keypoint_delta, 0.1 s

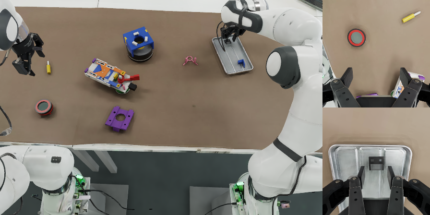R 373 999 887, 0 100 1, 97 0 25, 43. L -452 786 561, 0 100 0, 21 0 98, 84. Camera 1031, 2 90 44, 100 -2 0

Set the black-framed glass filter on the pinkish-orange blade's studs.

R498511505495500504504500506 L500500500499500496501500504
